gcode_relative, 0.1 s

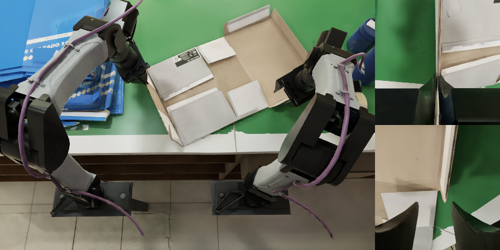R 287 -336 65, 20 -5 -98, -86 -48 -15, 44. L 323 81 109, 22 -16 -96, 41 -88 24, 2. Camera -50 -43 796, 32 0 -95, -1 -100 0

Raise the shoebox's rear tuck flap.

T1 G91 G1 X7.1 Y14.2 Z1.6 A0.7 B0.3 C0.3 S70.2
T2 G91 G1 X0.1 Y0.0 Z0.4 A0.0 B0.0 C0.0 S0.0
